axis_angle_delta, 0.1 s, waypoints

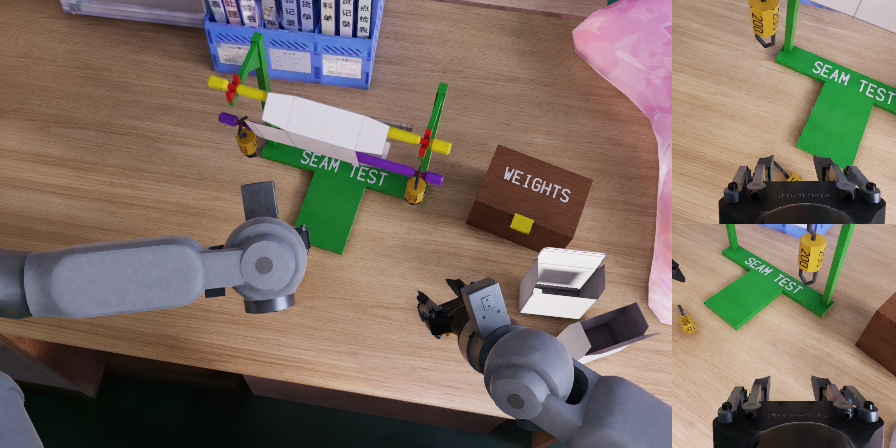R 455 -74 106, 53 34 -77, 57 -82 3, 43. L 487 166 103, 45 10 -89, 34 -94 6, 44. Camera 92 -6 1163, 38 8 -92, 21 -98 0

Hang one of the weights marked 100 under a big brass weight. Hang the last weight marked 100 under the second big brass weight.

right position: 0.1 -1.2 -0.4; rotation: -0.72 0.55 0.42 4.6; gripper: 4.4
left position: 0.0 0.0 -0.7; rotation: -0.17 0.59 0.79 5.5; gripper: 4.4
